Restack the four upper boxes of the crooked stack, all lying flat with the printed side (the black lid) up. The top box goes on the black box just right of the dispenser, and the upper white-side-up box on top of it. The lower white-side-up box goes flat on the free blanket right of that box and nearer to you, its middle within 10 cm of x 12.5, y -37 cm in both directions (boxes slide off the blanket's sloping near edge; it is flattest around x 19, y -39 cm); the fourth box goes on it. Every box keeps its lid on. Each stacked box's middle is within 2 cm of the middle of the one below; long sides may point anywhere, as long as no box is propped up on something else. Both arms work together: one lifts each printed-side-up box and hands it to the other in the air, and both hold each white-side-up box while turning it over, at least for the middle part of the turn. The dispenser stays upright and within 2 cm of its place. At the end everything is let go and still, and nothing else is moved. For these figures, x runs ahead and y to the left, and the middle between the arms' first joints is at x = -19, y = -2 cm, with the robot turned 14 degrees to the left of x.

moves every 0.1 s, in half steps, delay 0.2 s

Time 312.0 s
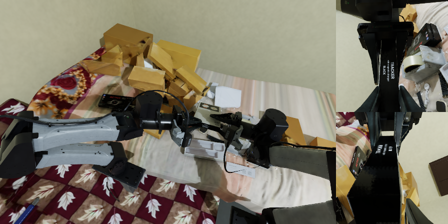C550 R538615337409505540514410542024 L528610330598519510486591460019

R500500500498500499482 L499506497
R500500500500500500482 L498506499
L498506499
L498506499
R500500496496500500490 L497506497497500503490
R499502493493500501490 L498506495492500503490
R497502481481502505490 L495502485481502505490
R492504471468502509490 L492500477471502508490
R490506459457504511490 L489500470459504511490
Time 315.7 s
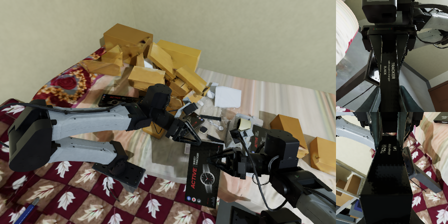C550 R531615299404518519526574561019 L525608310583517446474426438019

R506504479451500515490 L489528496455500527540
R514494482472498510490 L477512504472500517536
R521482480491498507490 L466500514483500510509
R531482487500500506490 L456506528490496509500
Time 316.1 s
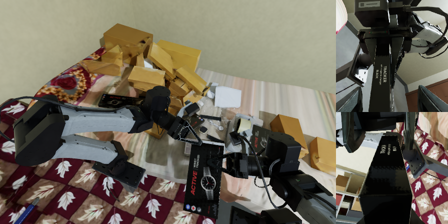C550 R531615297403516517522589539020 L526608309581510442479414454059

R536478497510502506490 L453506535494492504500
R545482516516512502490 L462518547497482507500
R553486530521520496490 L469530555496472511500
R563490542522528494490 L474538559495466513500
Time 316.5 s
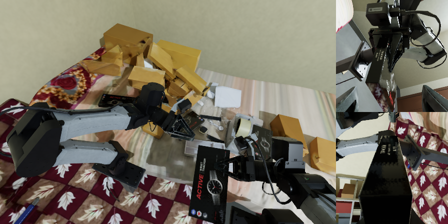C550 R537618295404519521524594523020 L520609316584512447489408462065

R567496548521532491490 L475544561489462517500
R571504548515534491490 L476552564485456522500
R573508544509534493490 L476560566481452525500
R550500531509522495490 L480556544481464520500
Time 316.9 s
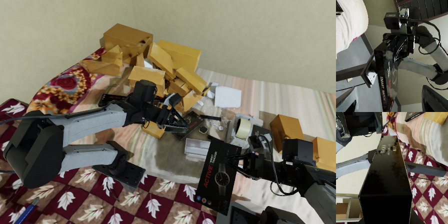C550 R547620301411523539532593518020 L516611326591515462500407464065

R552500527508522497490 L479560541478464521500
R562504529504526500490 L475562546477462521500
R554500526506522502490 L478556539480466518500
R558502523506524502490 L476558538477464519484
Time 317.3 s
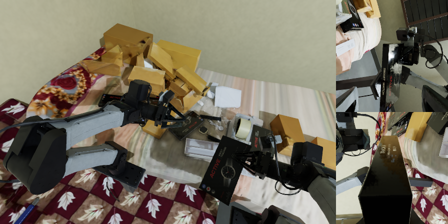C550 R557624307420528552538592510020 L514615335596520479513406470065

R566504524505528504490 L472560543477460519484
R556500521507526505490 L474558537480464518492
R562504518506526507490 L473562541478460517500
R568510514504530510490 L469564546478458517500
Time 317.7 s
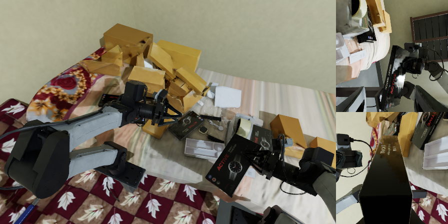C550 R567628311429529564539592500020 L511618343597525494523405479050

R556510510504526512490 L472558538479462515500
R556508505507526514490 L471562540477460514500
R562510501506530517490 L468564543477456514500
R552506499506526517490 L468564537477460514500
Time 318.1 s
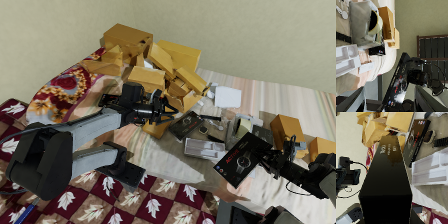C550 R579630314441529575538592494020 L508622350595529509530405489050

R553502498507526520490 L467566539477458514500
R562500497509530521490 L465568544477456514500
R555500496509526521490 L465568538477460514500
R556498490506526522490 L464572537474458516500
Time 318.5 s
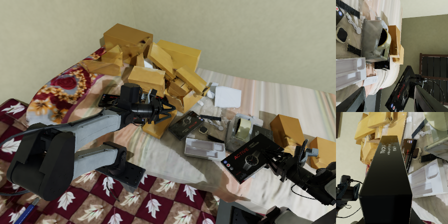C550 R591633315454528584535593488020 L505625357591533524534406499050

R561498488508528523490 L461572538477456514500
R562496490510526517490 L462570534477458514500
R562496486508526518490 L459574533475456514500
R564498480506528522490 L454574533475454514500
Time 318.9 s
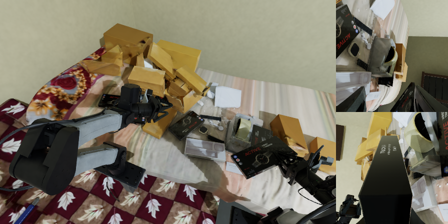C550 R603635314468526591529594483020 L502630364584538537537408511050

R565496483508526518490 L456574530477456514500
R568494480507526516490 L452576528477456514500
R572496477506528517490 L450576527477454514500
R574494476506528513490 L452574524477456514500
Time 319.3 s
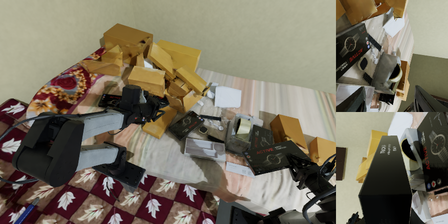C550 R614637311482525595521596479020 L498634370575544549537410523050

R578498473503528514490 L448574522477456514500
R579502469502530516490 L443574523478454513500
R575502470502528512490 L445570519480458513500
R574506465501528513490 L442572515478456513500
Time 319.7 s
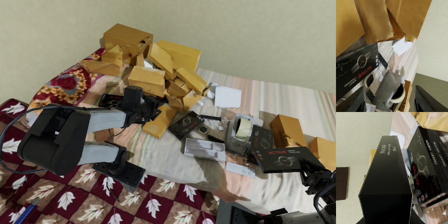C550 R626639307497525597512596475020 L494640377563551559535414536050

R574512461500530515490 L439570517480454513500
R571512462500528511490 L442564515482456512500
R568520460499528513490 L438564514482454512500
R567526456499530513490 L434564514482454512500
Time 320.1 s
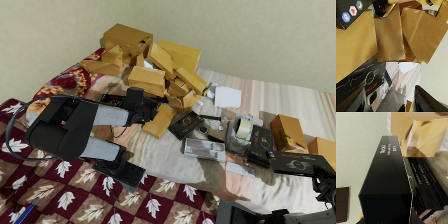C550 R638642302512528595503596472020 L488646381550557565531418548050

R562528458499528513490 L436560513484456513500
R555538460500528515490 L437560518484456513500
R549544464500524515490 L440556521487458512500
R542546465500522515490 L443550523489462511500
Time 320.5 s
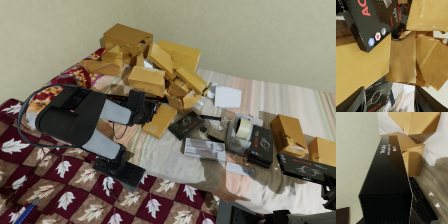C550 R648647296526531592495595469020 L482653385536563569525423559050

R529532475502516512490 L453536515493470508500
R526524484502512505490 L460536514495476507500
R523524492503508503490 L469536513495480507500
R516526493504506506490 L472540510493482508500
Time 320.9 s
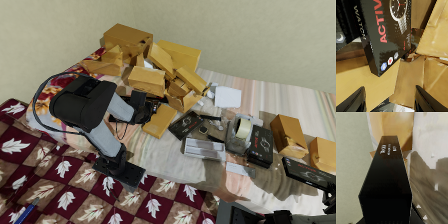C550 R654655291534535588485594469020 L477659389524567570518426564050

R510524496504504506490 L474536507493484508500
R512516496503504503490 L474530505495486507500
R512514498 L475530503495486507500
R511512500 L477530499495488507500
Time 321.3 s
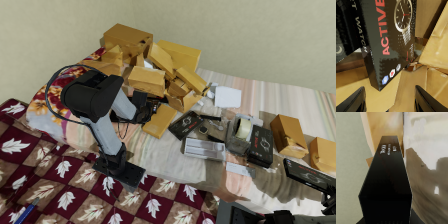C550 R656660291537536586482593469020 L476662392521568571516426566050

R508512501 L478530500495490507500
R507510503 L478530500496490505500
R505504504 L478526495495490507500
R502500505 L478522491493492506500
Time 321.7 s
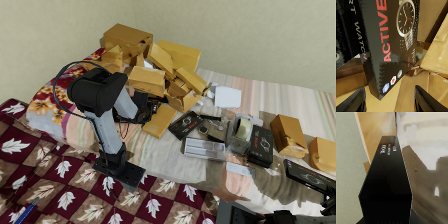C550 R658662290538536585481593469020 L476664394519567571515426566050

R502496505 L478516489495492507500
R503498503 L480516490495492507500
R501498503 L481518488493492506500
R501496503 L479518487493492506500
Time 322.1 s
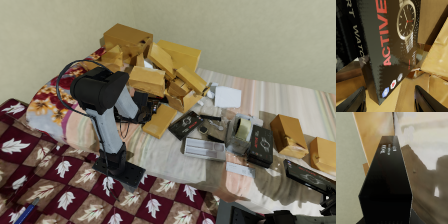C550 R658663290539536585480593469020 L476665395519567572515426566050

R500496504 L479518487493492506500
R501496503 L480520485493492506500
R501496503 L480520485493492506500
R501496503 L480520485493492506500
R501496503 L480520485493492506500
R501496503 L480520485493492506500
R500496504 L482518486494494504500
R499496504 L484516485494496504500
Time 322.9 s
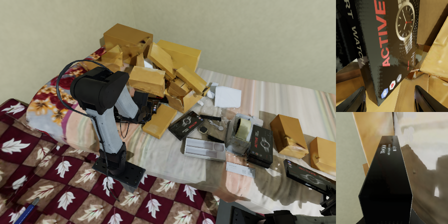C550 R658663290539536585480593469020 L475665395518567572514426566050

R497496503 L489514485494498504500
R499496504 L491514485495498502500
R499496502 L493514486
R499498502 L493512486
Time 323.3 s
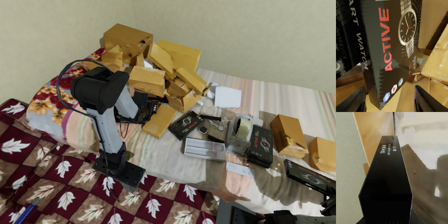C550 R658663290538536585480593470020 L474665395516568572514426566050

R499496502 L493512486
R497498503 L493512486
R497496503 L493512486
R497498503 L493512486
R497498503 L493512486
R497498503 L493512486
R497498503 L494512487
R497498503 L495508491
R497498503 L498504495
L500502496
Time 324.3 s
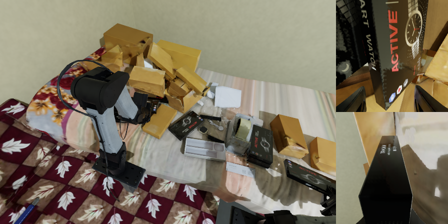C550 R659663290538535585481593470020 L473667394515569571514427567050

L500502496
L500502496
L500502496
R506506502497502501490 L504498510502500501500
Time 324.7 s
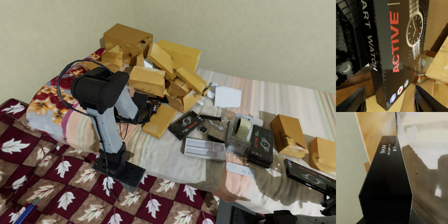C550 R658663291538535586481594471020 L473667394515569571514428568050

R511514504 L509494525506500500500
R514526508 L509502536
R520534510497506503490 L513502548507500499500
R517536511498506506490 L514506551507500499500
R516536509497506507490 L513508553507498499500
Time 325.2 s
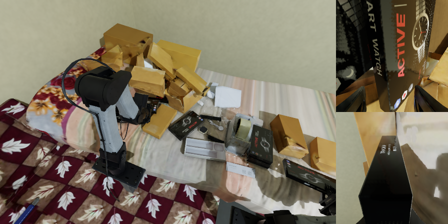C550 R659665292537534586483594470020 L473669395514570570514428568050

R517520505494506504533 L511506548507498499500
R521502502489506500533 L509504542507498499500
R521498502476506506524 L504496521507500499460
R519498501466506510500 L501494503507500499460
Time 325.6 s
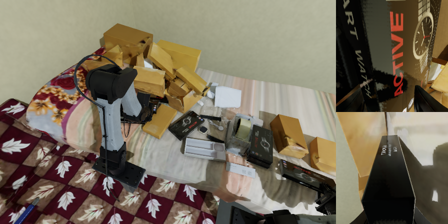C550 R660669295536535586482594470039 L475673401514569571514428568050

R525482491461506501500 L504476495513502494467
R530480480458508496500 L501480481513500494476
R508492454465514497500 L502482473511500494480
R489502435474518496500 L505476478514500493481
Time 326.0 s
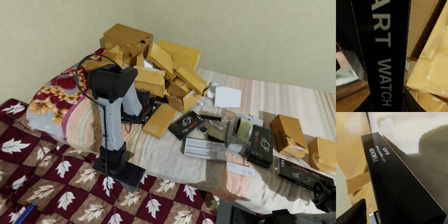C550 R659671296529550581469585458051 L476666406516558580511418557021

R482506437481518499500 L504474489513500494481
R470500434488518502500 L507460488513500494481
R470486436494516500500 L508442486515502495490
R465462443499514497500 L519426469514508493490
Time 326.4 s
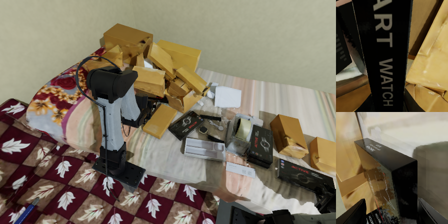C550 R657670290533558574466581452051 L474665402516554582508416554020

R461448456501510498500 L531418456510516491490
R451444493505498498500 L549424453509526489490
R446448521508488497500 L562428458510534485490
R449466529509486499500 L562444469510532487490
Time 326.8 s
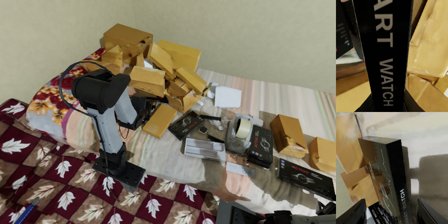C550 R652665283537558572461581455051 L475658395518553583507415552020

R445474540512484503500 L568452465506538485490
R437476550515480506500 L574456461504544484490
R439480544514482508500 L570458466506540485490
R438478546516482509500 L576456462507544483490
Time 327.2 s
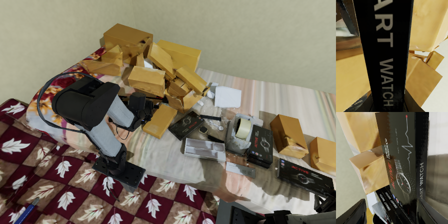C550 R646658288532553579466584457051 L481651390531551580509414551020

R434478551516478509500 L576458455505548483490
R442482541514482508500 L566462460504542484490
R442482541514480508500 L569460457505546483490
R436480547515478510500 L572460449505550483490
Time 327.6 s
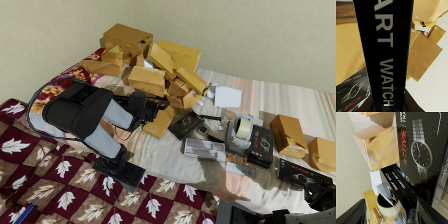C550 R637654297520546586470587461051 L489648385548548574510414550020

R446484538514482508500 L563462456504544484490
R444482538513482510500 L566458449505548483490
R437482544513478510500 L568456443506552481490
R445486536511480509500 L561456451507546481490
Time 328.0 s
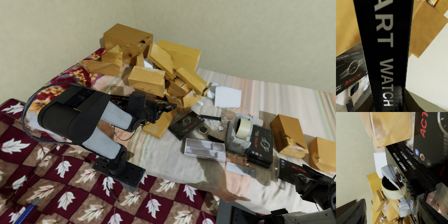C550 R630651304508539592473589464051 L496645380562546563512414550020

R441486534511480511529 L561454445507550481490
R435486538510476513529 L561452438508552480490
R442490533506480511513 L554454446510546480490
R442490533506480513500 L554452442511548478490
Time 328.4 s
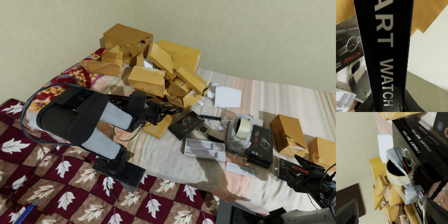C550 R622648312494532595477592468073 L502643373576542550514415550020

R436492537506478513500 L554452436510552476490
R443496529503482514500 L546462439507548481490
R438500527501480520500 L545468432504550480490
R433498531499478519500 L547464426505552478490
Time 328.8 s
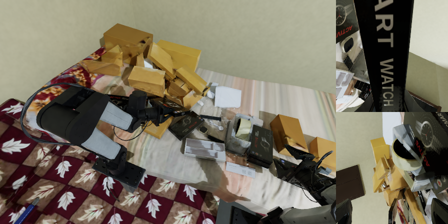C550 R613644320479525595483594471080 L508639367587533537514412546020

R443500524497482518500 L540468434506546481490
R441498524497480518500 L538466427504548480490
R437494528500478517500 L536462422505552478490
R448496522498482516500 L530468430503546482490
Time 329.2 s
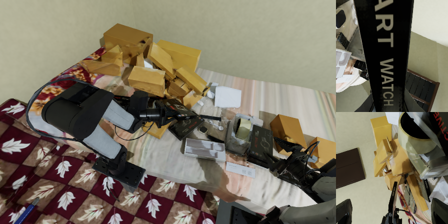C550 R603641326465520591484595473080 L513635361595525521515411542020

R445492519496480520500 L530466426501550481490
R443484524500476517500 L531460422504554480490
R456488519498482514500 L525464432502546484490
R456484519496480516500 L524458430505548483490
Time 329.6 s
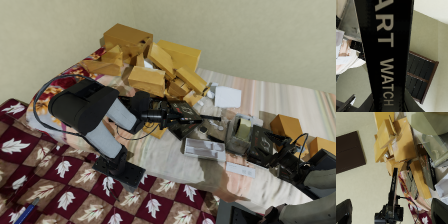C550 R594638331451515586484596475080 L518632353599517503514409538020

R451472526501476513500 L527446429509552478490
R441462528504470510500 L530442419511560478490
R440464525501468513500 L530442419508564480490
R440466521502466512500 L530442419512564481490
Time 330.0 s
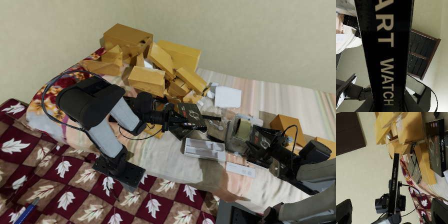C550 R584634335437509577485596477080 L521628344598509484514407535020

R440466521503466510500 L532448420510562485490
R441474519498472510500 L532458427510550487490
R449480520494480509500 L530464441511538489490
R465490518491488507500 L525474458507526494490
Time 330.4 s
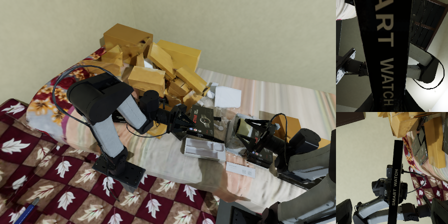C550 R572627338421502561488597481080 L527621333591501458514405528020

R475492520493496506500 L525476469507518492490
R480496522 L525476476510512491490
R484500524492504503500 L525480482509510493490
R493500523495508502500 L522480487510506491490
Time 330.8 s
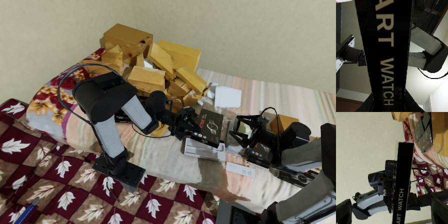C550 R564625339414500551488597479080 L530620326585501448517405526020

R498498527497512501500 L523476492513504488490
R498498527498512499500 L523476490512504487490
R497500529497512501500 L525476491512504487490
R500500528498512499500 L523480490511504489490
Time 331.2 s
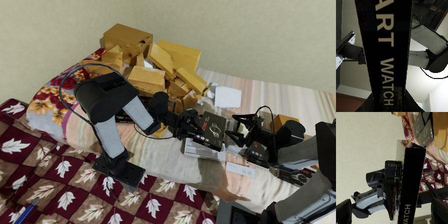C550 R561625340413500549488597477080 L532620324584501446518405527020

R500500526498512499500 L522478494510504491490
R503500525498514499500 L520478493510502491490
R506500522500514500500 L517478496511502489490
R509500521500512500500 L512476496512504487490
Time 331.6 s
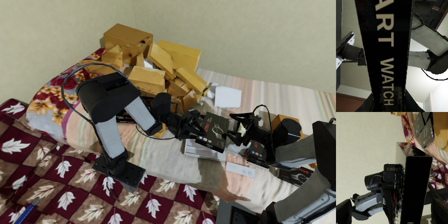C550 R559625342413501549488596476080 L534620323584501446519405527020

R510500519500512500500 L510476496512504487490
R510500519497512501500 L510476496511504489490
R510500519498512499500 L510478496511504489490
R510500517498512499500 L510478496511506489490
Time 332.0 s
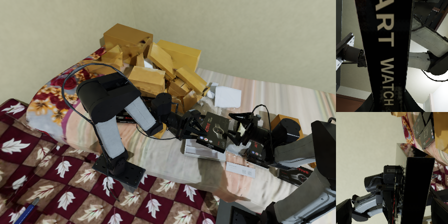C550 R558625342413501549488596477080 L535620323584501446518405526020

R509498516500510500500 L510478496511506489490
R509496516500510500500 L510478496511506489490
R509498516500510500500 L509478495511506489490
R509498516500510500500 L509478495511506489490
